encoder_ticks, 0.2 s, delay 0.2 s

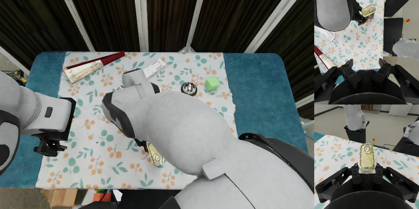R joints 34 31 -3 -112 8 98 140, 340 -8 73, -66 -26 -71, -36 93 0, 48. L joints -1 -40 1 -153 -1 113 46, 336 245 312, 1 -2 -100, -100 1 -1, 85. Camera 230 -17 820, 37 0 -93, 4 -100 1
2439,2400,2016,772,2143,3164,3643,48,2040,1590,2055,309,2037,3335,2567,85

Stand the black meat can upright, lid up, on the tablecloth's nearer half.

2438,2393,2017,769,2143,3160,3640,8,2040,1590,2055,309,2037,3335,2567,85
